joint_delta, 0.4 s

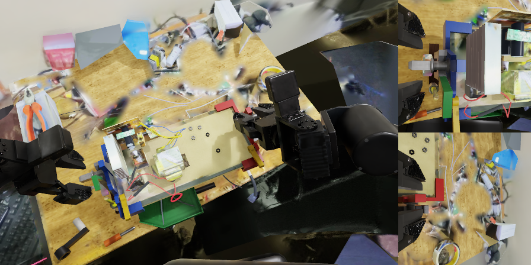R joints -43 -65 54 -134 -106 28 -63, 457 -166 193, 70 13 -70, 17 -98 0, 29. L joints 104 103 98 -124 33 47 -53, 388 250 157, 6 -38 -92, -99 -16 0, 49. Camera 157 24 823, 40 -9 -91, -21 -98 0

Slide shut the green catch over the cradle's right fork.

R510431480407455468467494 L467455525472519499454501
